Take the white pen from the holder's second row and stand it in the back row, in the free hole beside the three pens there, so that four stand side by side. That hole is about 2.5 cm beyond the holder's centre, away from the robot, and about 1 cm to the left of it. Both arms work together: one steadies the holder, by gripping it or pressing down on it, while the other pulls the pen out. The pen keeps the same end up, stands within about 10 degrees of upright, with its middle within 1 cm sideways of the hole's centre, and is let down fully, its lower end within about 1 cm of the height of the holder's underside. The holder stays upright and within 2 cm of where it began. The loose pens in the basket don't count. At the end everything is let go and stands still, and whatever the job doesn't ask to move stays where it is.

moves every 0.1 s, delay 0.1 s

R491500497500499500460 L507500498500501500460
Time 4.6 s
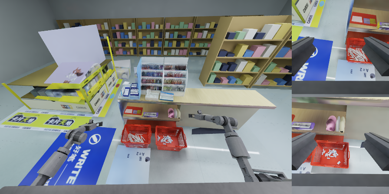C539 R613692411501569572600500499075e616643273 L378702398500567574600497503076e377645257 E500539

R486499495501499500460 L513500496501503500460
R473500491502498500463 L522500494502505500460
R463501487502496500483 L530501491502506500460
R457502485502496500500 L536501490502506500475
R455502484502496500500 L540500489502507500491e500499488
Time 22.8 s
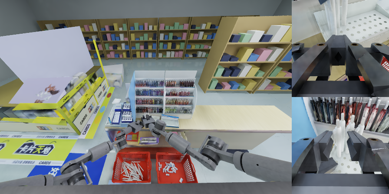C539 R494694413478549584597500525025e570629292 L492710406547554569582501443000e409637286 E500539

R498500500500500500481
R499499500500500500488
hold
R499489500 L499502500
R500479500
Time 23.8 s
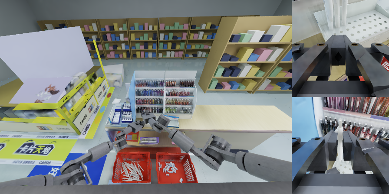C539 R494677413474548584595500530008e580632294 L492710406547554570582501443000e409637286 E500539

R515496497500486500500
R518498497499485500500e561505520
R519499496499484500500e563498524
R518498497500484500500
R518497499500484501500
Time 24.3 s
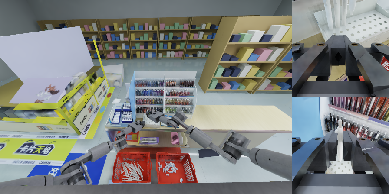C539 R502676410453549574584499554008e604634302 L492710406547554569582501443000e409637286 E500539

R515498503500484501500
R514498509499485500500
R509499513499487500500
R506498517500490501500 L500500500
R503501512500494501500
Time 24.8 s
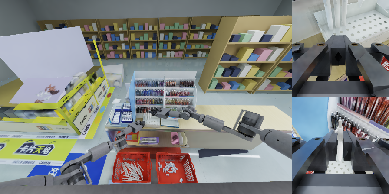C539 R507676412434549557565499576008e627620320 L492710406547554569582501443000e409637286 E500539

R501503507
R501507503e494510492
R501509501e492517487
R500509499
R500507500
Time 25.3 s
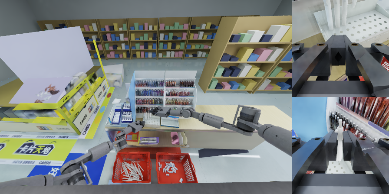C539 R508678416432548555562499578008e627616324 L492710406547554570583501444000e409637286 E500539

R500505500 L499501500
R500502501e493514488 L499501500
Re494513488
hold
hold
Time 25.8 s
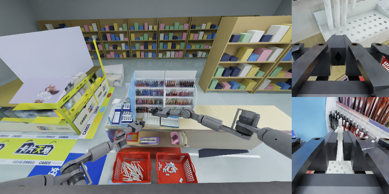C539 R507679416431548555562500578008e625619321 L492710406547554569583501444000e409637286 E500539

L500502500
hold
hold
L499500499
hold
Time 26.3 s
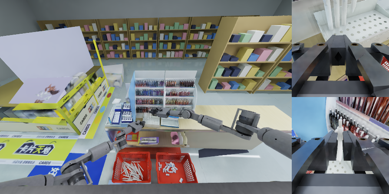C539 R507680416431548555563500578008e625619321 L492710406547554570583501444000e410637286 E500539

hold
hold
L500502500
R500502500
R499504500
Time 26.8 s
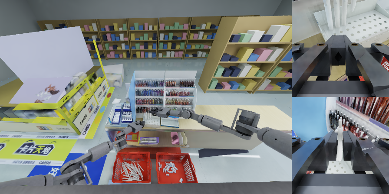C539 R507680416432548555562500578008e625620321 L492710406547554570582501443000e409637286 E500539

R499504499
R499504499e493509491 L500500500
R499504500e492510490
R499504499
R499504500
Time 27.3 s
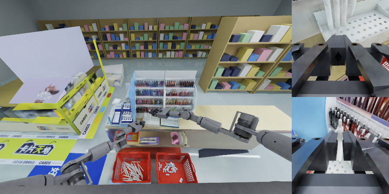C539 R507682416432548555562499578008e622622319 L492710406547554570582501443000e410637286 E500539

R499504500
R499504500
R499503500
L499500499
Re498503496
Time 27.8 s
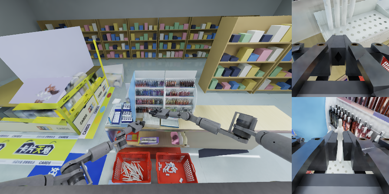C539 R507684416431548555562500578008e621623318 L492710406547554570583501444000e410637286 E500539

Re498503496 L499501500
L500502500
hold
hold
hold
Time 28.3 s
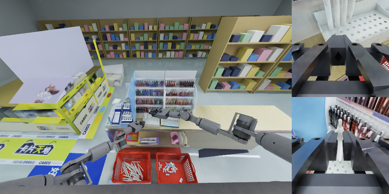C539 R507684416432548555563500578008e620624317 L492710406547554570582501443000e409637286 E500539

hold
R501502500
R501503500 L499500500
R500504500
R500504500
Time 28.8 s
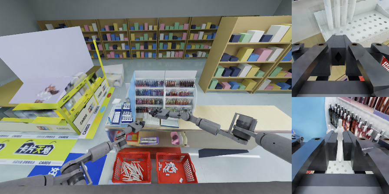C539 R507685416432548555562500578008e620624317 L492710406547554570583501444000e409637286 E500539

R501504500
R501504500 L500502500
R500503500
R499503500
R500504500
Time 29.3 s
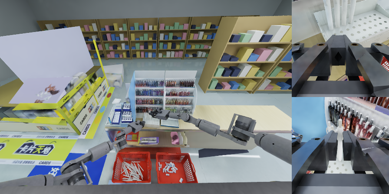C539 R507687416432548555562500578008e619625316 L492710406547554570582501443000e410637286 E500539

R500504500 L499500499
R500504500
R500504500
R500504500
R500504500 L500501500
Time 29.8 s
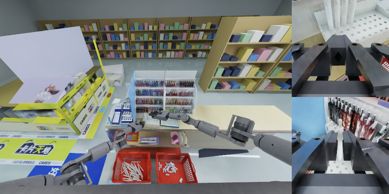C539 R507689416432548555562499578008e617626315 L492710406547554570583500444000e409637286 E500539

R500504500 L500502500
R500503500
R500503499
R500504500
R500504500 L499500500
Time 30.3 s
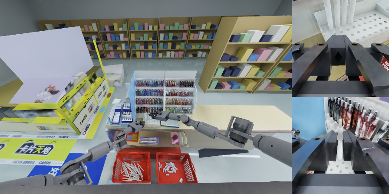C539 R507691416432548555562499578008e616627314 L492710406547554570582501443000e410637286 E500539

R499504499
R500504500
R500504500
R500503500
R500503500 L500501500
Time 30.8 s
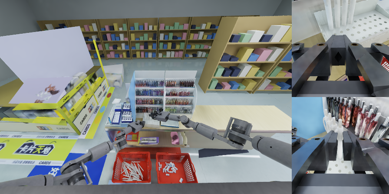C539 R507693416432548555563499578008e614628313 L492710406547554570583501444000e409637286 E500539

R500504500 L500502499
R500504500
R500504500
R500503500
R500500500
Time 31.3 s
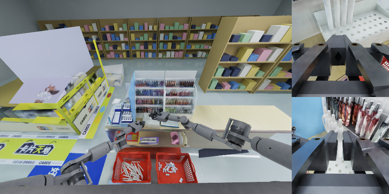C539 R507694417432548555563500578008e612629312 L492710406547554570582501443000e410637286 E500539

R500500500
hold
hold
hold
hold
R500500500500500500527
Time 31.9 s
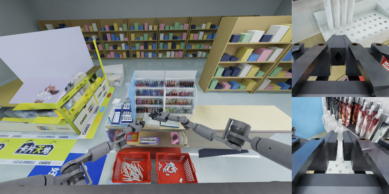C539 R507694417432548555563500578008e611629312 L492710406547554570582501443000e410637286 E500539

R500500500500500500527
R500500500500500500520
hold
hold
hold
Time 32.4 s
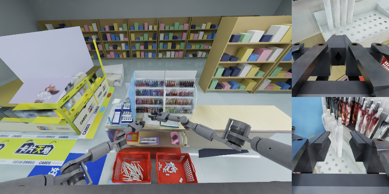C539 R507695417432548555563500578033e613629311 L492710406547554570582501443000e409637286 E500539

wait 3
R505499496
R511498491
R514498489 L499492500
R514498489 L499484499e480500508
R515497488501501500500 L493484492e473503502
R516497486501502500500 L488485485
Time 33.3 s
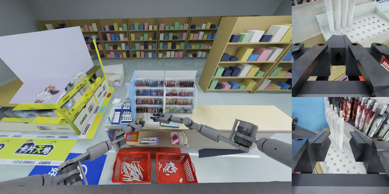C539 R512694411432548555563501578033e621629309 L491707405547555569583500444000e404638286 E500539

R519496481502504501500 L482490476
R521493477503506501500 L479492471
R522494474503506500500 L477494470
R523496473503506500500 L478494470
R519498478502506501500 L482495476
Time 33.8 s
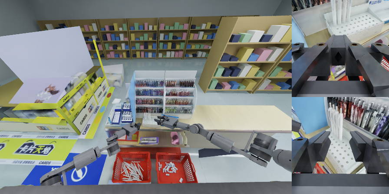C539 R523690400436544563570500571033e632635295 L481700392546555570583500444000e389642276 E500539

R514498483501505501500 L486497481e480501488
R508499491 L492498491e488499496
R503502497 L497500499
hold
hold
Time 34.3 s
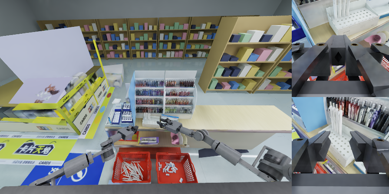C539 R527689394439542567574500567033e633640280 L476700384546556569583500444000e382642271 E500539

hold
hold
hold
hold
hold
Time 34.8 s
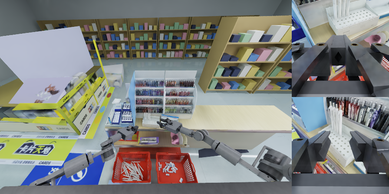C539 R527689394439542567574500567033e633640280 L476700384546556569583500444000e382642271 E500539

hold
hold
hold
hold
hold
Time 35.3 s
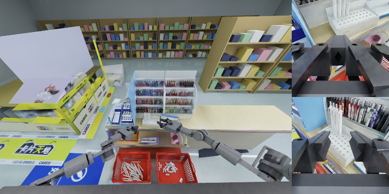C539 R527689394439542567574500567033e633640280 L476700384546556569583500444000e382642271 E500539

done
